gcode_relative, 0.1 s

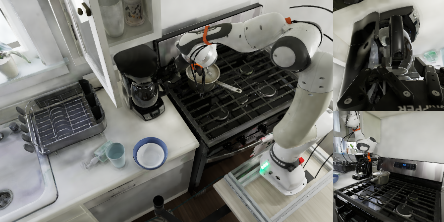R 617 255 205, 24 60 -76, -92 39 1, 61. Camera -188 714 1180, 51 -30 -81, -50 -86 0

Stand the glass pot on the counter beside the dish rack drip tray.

G91 G1 X0.3 Y-0.2 Z0.4 A0.0 B0.0 C0.0 S59.8
